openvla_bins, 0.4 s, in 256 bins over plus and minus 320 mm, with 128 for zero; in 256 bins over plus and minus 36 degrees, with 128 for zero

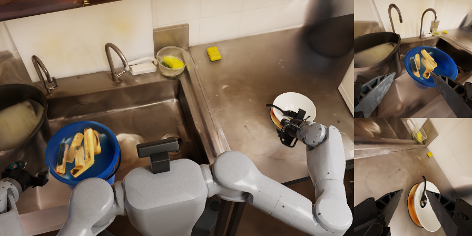R 397 17 1556, -30 -22 93, 42 -90 -7, 52. L -476 170 1385, 16 -32 93, 98 14 -12, 83. Camera 1566, 0 -57 -82

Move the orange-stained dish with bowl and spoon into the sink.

147 139 131 148 155 84 110 128 128 128 128 128 128 255
